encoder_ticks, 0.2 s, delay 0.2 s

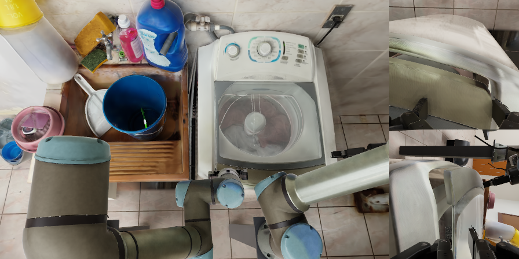R joints 16 -50 96 -68 -71 -88, 308 -599 30, 7 94 -34, -8 35 93, 24. L joints 2 -68 125 -156 -68 -88, 253 -164 6, 37 -11 -92, -2 99 -13, 81. Camera 73 -22 991, 34 -2 -94, -2 -100 1
2230,1479,3143,1270,1241,1046,24,2071,1274,3472,275,1270,1050,81

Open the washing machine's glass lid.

2242,1479,3185,1227,1252,1051,24,2070,1272,3468,271,1272,1050,80
